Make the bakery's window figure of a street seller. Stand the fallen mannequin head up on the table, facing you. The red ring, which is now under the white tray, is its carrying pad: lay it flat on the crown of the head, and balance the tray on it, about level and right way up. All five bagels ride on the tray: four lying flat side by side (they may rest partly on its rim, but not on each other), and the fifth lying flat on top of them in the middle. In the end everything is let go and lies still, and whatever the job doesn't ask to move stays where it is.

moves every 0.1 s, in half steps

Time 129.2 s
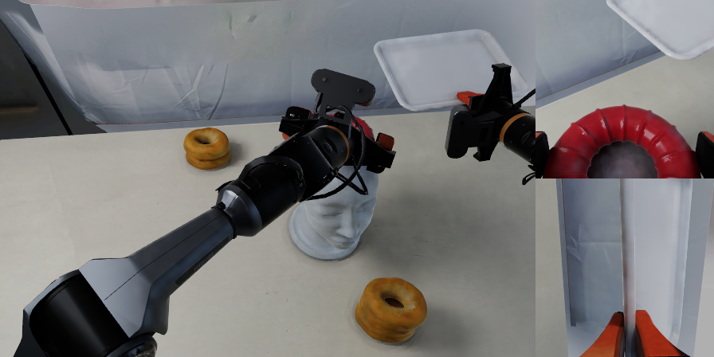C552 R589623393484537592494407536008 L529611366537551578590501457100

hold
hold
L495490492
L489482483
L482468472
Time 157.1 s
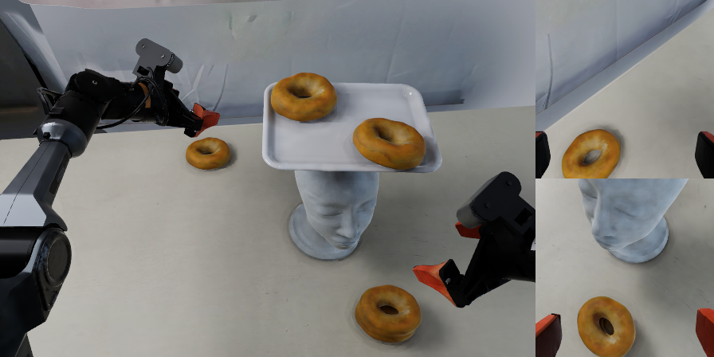C552 R558624317459580545575502566099 L465626395553560560577497436099

R497550486490494499500 L490564521501514506500
R495550488492492499500 L490566519502516504500
R491558485492488499500 L488568523504520504500
R490568481490486497500 L488580527506522505500
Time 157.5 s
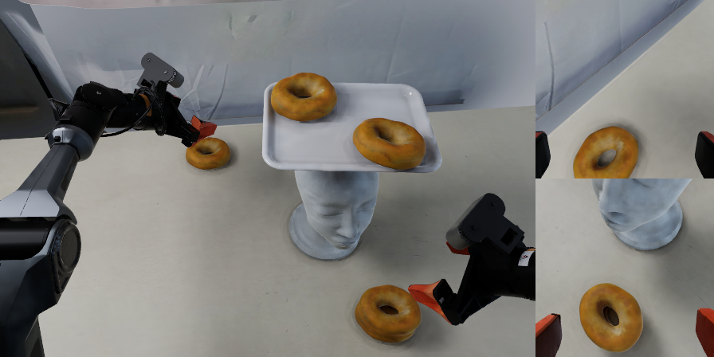C552 R558632314458581541572502569099 L463637400555560559572502431099

R493550487492490499500 L492566517502518502500
R491550487494490499500 L489568511500516500500
R489552485496488500500 L487566509500518498500
R487556483496488500500 L487566509500518496500
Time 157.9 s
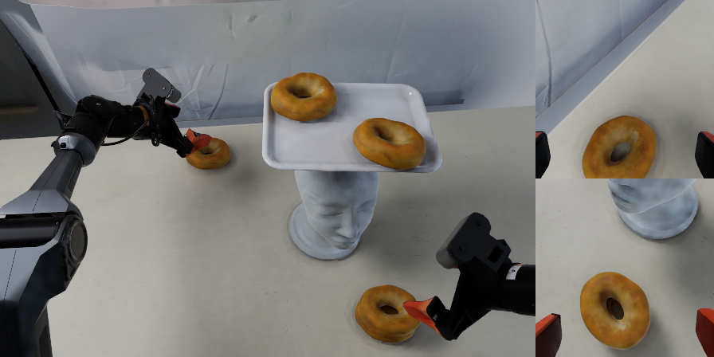C552 R557639312457582538569502572099 L460646403557559557568505426099

R489550485496488500500 L492564505498516496500
R491534489496492500500 L496544500498512496500
R491528489496492500500 L496536496498510496500
R491528487496494500500 L496530496498510496500
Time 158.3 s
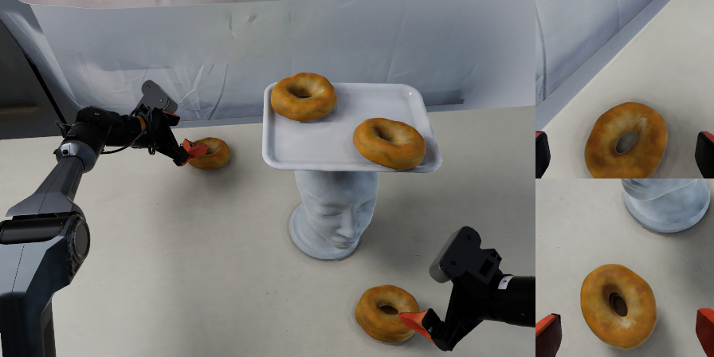C552 R557645311457582537566501575099 L458654405561558554564505423099

R491528487498494500500 L499530494497510494500
R491526487496494500500 L499530494497508494500
R493522489498494500500 L499528492497508494500
R493520489498494500500 L499526492496508496500
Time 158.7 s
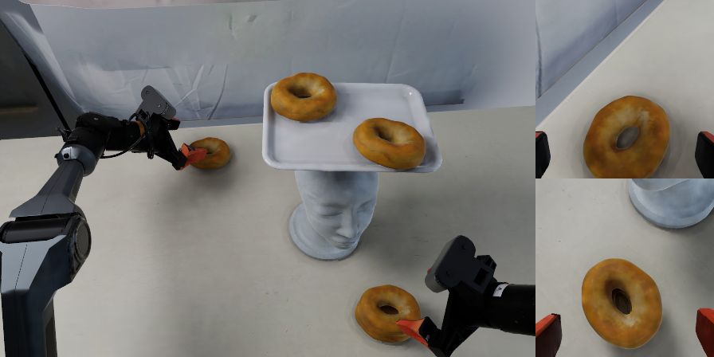C552 R556648309457582537564499577099 L457658405563557553562504422099

R493520489496494502500 L499526492496508496500
R493520489496496502500 L499526492496508496500
R493516491 L501522492496508496500
R495512492 L503516492496506496500
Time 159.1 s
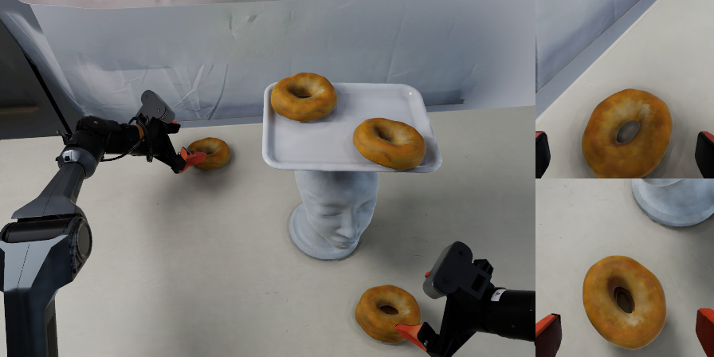C552 R556650309456582537563499577099 L456660405564557552561503421099

R495510493 L503510492496506496500
R495508493496496502500 L503508492496506496500
R495508493 L503508490496506496500
R495508493494498501500 L505510490496504496500
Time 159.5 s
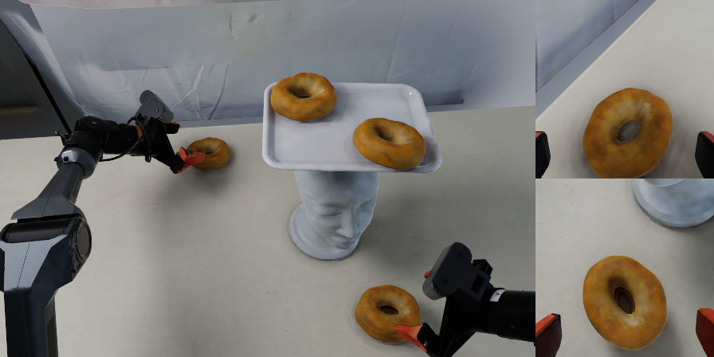C552 R556650309456582537563498578099 L456660405564557551561503421099

R495506493494498501500 L505508492
R497504494 L503506494
R498502496 L501508494
R498502496 L500508496
